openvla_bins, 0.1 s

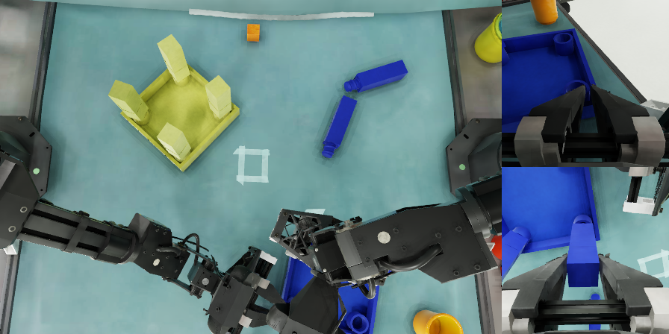R 103 118 534, 0 19 98, -92 -39 8, 30. L 54 245 589, 84 49 24, -45 87 -19, 5. Camera 668, 1 -21 -98

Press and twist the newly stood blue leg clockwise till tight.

128 128 128 128 128 128 83 128 128 128 128 128 128 18
